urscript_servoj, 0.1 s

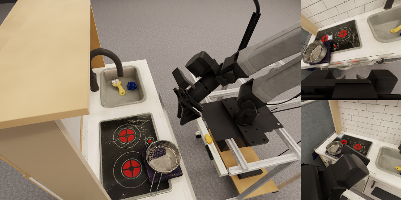R joints -37 62 11 -4 -31 -16, 202 -56 69, 71 11 -69, -9 -96 -25, 37. Camera 396 298 612, -14 -65 -75, -98 21 0
servoj([-0.6515, 1.0763, 0.1977, -0.0686, -0.5478, -0.2760])
rq_move(129)

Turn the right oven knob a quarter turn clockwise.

servoj([-0.6809, 1.2258, 0.1531, 0.2296, -0.6696, -0.3617])
rq_move(130)
